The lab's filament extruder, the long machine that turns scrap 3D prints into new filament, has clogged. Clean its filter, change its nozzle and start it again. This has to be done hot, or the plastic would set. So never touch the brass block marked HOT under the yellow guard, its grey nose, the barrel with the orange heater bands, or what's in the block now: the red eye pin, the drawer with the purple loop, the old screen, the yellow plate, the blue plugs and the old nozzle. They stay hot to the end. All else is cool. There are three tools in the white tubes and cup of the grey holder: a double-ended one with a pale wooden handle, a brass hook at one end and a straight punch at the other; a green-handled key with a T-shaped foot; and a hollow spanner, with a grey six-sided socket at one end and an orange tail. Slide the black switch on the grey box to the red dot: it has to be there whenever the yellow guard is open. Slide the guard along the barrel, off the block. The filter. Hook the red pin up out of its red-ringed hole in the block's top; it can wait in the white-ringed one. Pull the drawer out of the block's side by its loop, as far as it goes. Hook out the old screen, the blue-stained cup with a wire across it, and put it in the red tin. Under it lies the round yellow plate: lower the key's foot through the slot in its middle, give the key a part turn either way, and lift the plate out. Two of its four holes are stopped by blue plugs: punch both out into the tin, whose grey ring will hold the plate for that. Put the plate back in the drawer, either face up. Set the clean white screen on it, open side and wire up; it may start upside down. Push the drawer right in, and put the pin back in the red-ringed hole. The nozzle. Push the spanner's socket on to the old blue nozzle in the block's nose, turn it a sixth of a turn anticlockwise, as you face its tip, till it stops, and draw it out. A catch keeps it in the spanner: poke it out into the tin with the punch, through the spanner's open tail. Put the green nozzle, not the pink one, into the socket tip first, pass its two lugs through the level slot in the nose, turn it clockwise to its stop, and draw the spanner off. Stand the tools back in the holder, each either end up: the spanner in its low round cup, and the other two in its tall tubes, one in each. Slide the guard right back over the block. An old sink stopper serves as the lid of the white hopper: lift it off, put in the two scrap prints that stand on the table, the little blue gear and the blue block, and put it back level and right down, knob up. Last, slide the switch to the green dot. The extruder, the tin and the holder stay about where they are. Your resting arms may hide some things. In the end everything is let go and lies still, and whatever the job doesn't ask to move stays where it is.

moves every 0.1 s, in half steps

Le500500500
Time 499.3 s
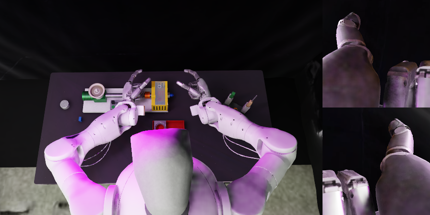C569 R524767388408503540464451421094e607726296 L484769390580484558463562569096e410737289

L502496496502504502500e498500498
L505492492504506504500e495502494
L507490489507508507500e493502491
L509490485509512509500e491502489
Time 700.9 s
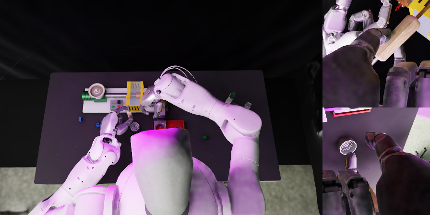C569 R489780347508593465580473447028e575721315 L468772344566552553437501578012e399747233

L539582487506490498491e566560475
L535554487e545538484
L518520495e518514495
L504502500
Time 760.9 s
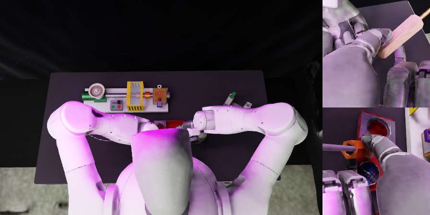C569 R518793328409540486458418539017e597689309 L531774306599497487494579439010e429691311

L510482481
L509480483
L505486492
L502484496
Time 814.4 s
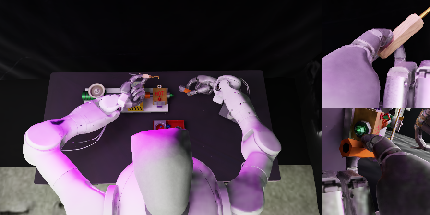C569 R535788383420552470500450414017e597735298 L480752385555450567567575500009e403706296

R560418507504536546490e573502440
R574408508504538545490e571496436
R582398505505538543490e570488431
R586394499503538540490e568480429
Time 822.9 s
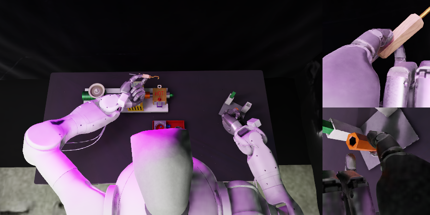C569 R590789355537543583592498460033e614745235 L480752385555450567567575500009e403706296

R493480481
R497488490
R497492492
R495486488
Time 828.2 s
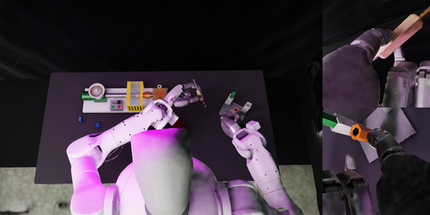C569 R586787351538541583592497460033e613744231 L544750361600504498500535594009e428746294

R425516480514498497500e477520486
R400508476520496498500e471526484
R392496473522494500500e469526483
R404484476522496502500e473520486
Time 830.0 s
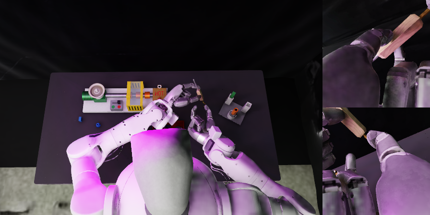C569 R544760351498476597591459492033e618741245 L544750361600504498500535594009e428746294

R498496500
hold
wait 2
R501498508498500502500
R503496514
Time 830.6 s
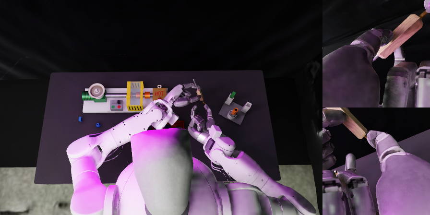C569 R544760352497477597591459493033e618741245 L544750361600504498500535594009e428746294

R503494512498502500500
R501496510
R501496512
R501496514498500502500
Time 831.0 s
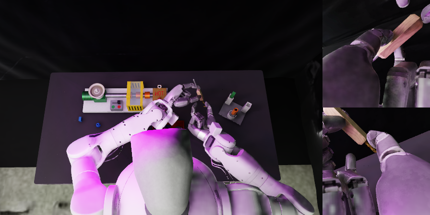C569 R544759354498478597591459493033e618742247 L544750361600504498500535594009e428746294

R501496512
R501498510
R501498510
R499498508
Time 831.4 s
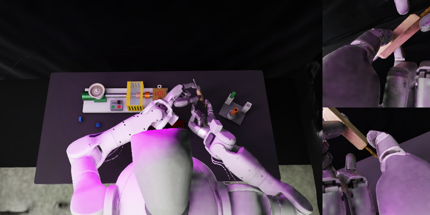C569 R545758356498478598591459493033e617743248 L544750361600504498500535594009e428746294

R500498506
R502498506
R501500508498500500500
R499500508
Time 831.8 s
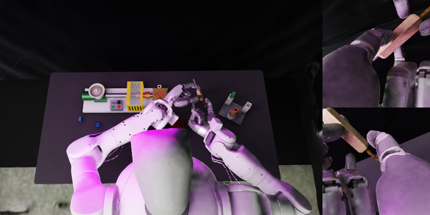C569 R545758358498479598591459493033e617744249 L544750361600504498500535594009e428746294

R500498504
R500498504500500500496
R502498506
R502500506
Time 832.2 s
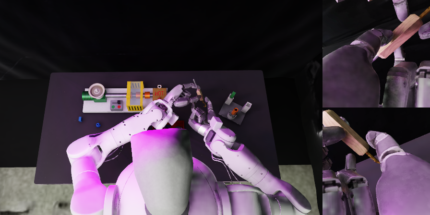C569 R545758359498479598591459493031e616744250 L544750361600504498500535594009e428746294

R500498506
R498498506
R500500506
R500500506
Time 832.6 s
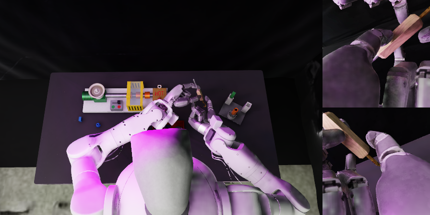C569 R545758360498479598591459493031e616744250 L544750361600504498500535594009e428746294

R500500502498500500470
R500500500498500500470
R500500500500500500490
R500500500500500500490
R500500500500500500490
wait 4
L498500500502500500527
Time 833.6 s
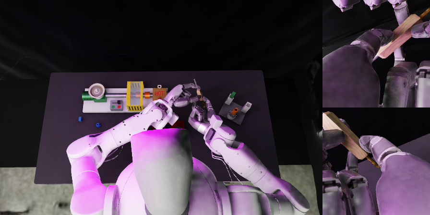C569 R545758360498480598591459493013e616745251 L544750361600504498500534594011e428746294

L500500500502500500527
L500500500500500500519
hold
hold
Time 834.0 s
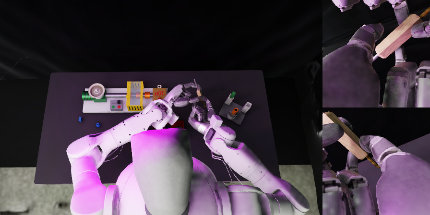C569 R545758360498480598591459493013e616745251 L544750361600505498500534594031e427746293

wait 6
L480500500e485498493
L440498501e455494480
L432498503e450490478
L464500503e475494490
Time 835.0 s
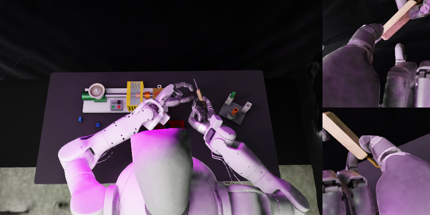C569 R545758360498480598591459493013e616745251 L534750361600505498500534594031e421745291

L492500501
hold
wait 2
R502498502e500502500
R506496504504502498490e500502500
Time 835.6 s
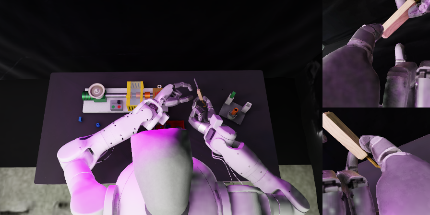C569 R545757361498479598591459493013e616745251 L533750361600505498500534594031e420745290

R513492507508504495490e500500500
R519488512511506491490e500500500
R527484516513508487490e500500500
R535480519517508485490e500500498
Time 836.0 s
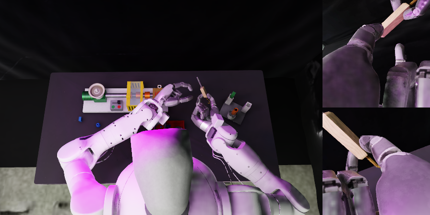C569 R550754364501470595587453484013e616745251 L533750361600505498500534594031e420745290

R538474521519510484490e500500498
R542470521522510480490e500500498
R546466522524512478490e500498498
R549462518526512476490e502498498
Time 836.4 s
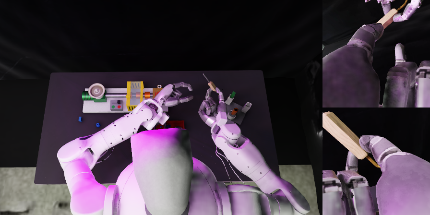C569 R560748368503454589577444469013e616745250 L533750361600505498500534594031e420745290

R551458518528512472490e502498496
R549456516528512470490e500500498
R547452512531514468490e500500498
R548450508533514465490e500498496
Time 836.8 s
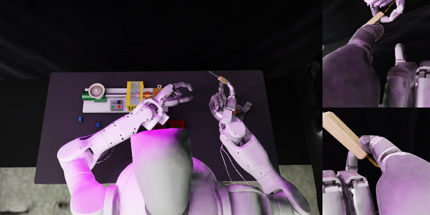C569 R571737371498435576558437448013e616744250 L533750361600505498500534594031e420745290

R546450504531514462490e502498496
R540450499531512462490e502498496
R534452497531512458490e500498496
R529456494530510456490e500498496
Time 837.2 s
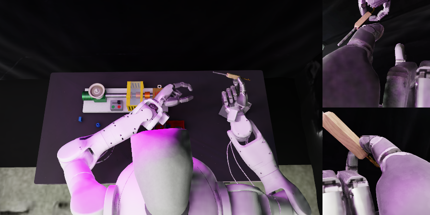C569 R579727371482422559533438428013e616744249 L533750361600505498500534594031e420745290

R525460492530510456490e500498496
R521466490528510454490e500498496
R517472489526510452490e500498496
R511478489524508450490e502498496
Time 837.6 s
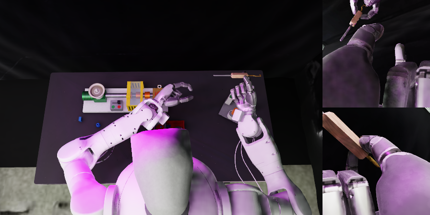C569 R583719369457422545506448415013e617744248 L533750361600505498500534594031e420745290

R509486489522506448490e502498496
R507496491520506447490e500498496
R507506493518508449490e500498496
R507514493514506449490e500498496
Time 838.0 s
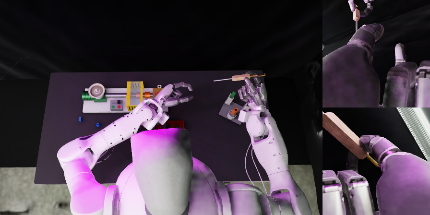C569 R584719367430438537484463408013e617743247 L533750361600505498500534594031e420745290

R506520495512506449490e502498494
R510528499508506448490e502498496
R514534499506506448490e500498496
R516540499504506450490e500498494
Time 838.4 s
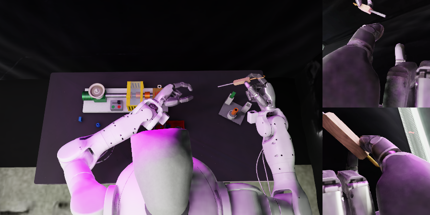C569 R586726366413467537468479408013e617743246 L533750361600505498500534594031e420745290

R520546502502506452490e500498496
R526548502498506454490e502498496
R530550502496506455490e502498496
R532550503495506457490e500498496
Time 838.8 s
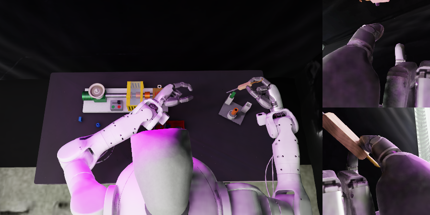C569 R592736367409499541459491409013e617742245 L533750361600505498500534594031e420745290

R536550501495506461490e500498496
R538550499495506463490e500498496
R538546499493506465490e500498496
R538542499492506469490e500498496
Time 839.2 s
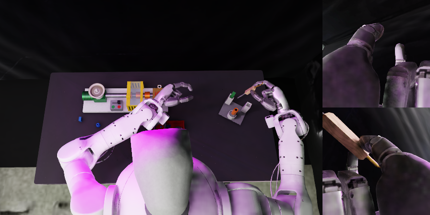C569 R600746366414526545453498412013e618742245 L533750361600505498500534594031e420745290

R538540497492506473490e500498496
R536534497492506477490e500500496
R532530497494504479490e500500498
R526526496495504484490e500500498
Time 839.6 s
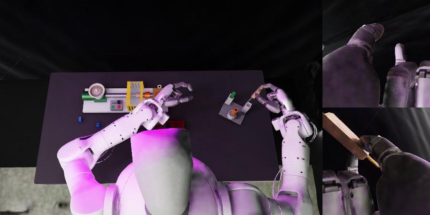C569 R607754366422542546450502413013e618742244 L533750361600505498500534594031e420745290

R522520498495504488490e500500498
R518514499497502490490e500500500
R510508499498502494490e500500500
Re500500498
